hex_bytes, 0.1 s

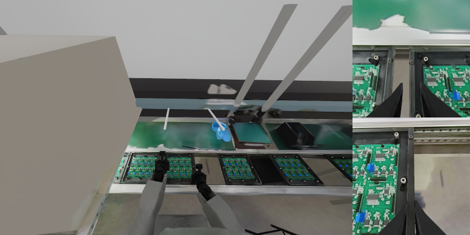R 161 829 249, -3 69 72, 100 3 1, 11. L -90 801 323, 0 71 70, 100 0 0, 26. Base. Camera 827, 1 70 72, 100 -1 0

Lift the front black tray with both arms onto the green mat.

7FF7F97FB800800800FFF8027FC818800800800B68800800800
